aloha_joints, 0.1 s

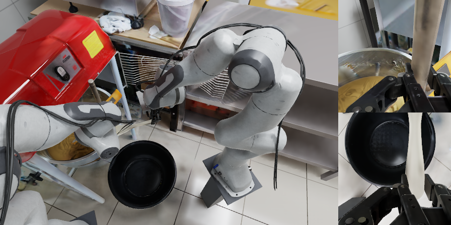R joints -32 5 64 -150 31 154 98, 364 -120 697, -7 30 -95, 99 -9 -10, 28. L joints -86 1 43 -149 126 128 31, 488 102 817, 96 -3 -29, -6 -99 -11, 24. Camera -186 27 1598, 51 -23 -83, -41 -91 0
[-1.496, 0.010, 0.748, -2.606, 2.197, 2.228, 0.539, 0.27, -0.564, 0.080, 1.112, -2.625, 0.543, 2.687, 1.714, 0.32]

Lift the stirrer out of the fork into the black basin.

[-1.496, 0.010, 0.748, -2.606, 2.197, 2.228, 0.539, 0.00, -0.482, -0.229, 1.124, -2.745, 0.845, 2.589, 1.456, 0.00]
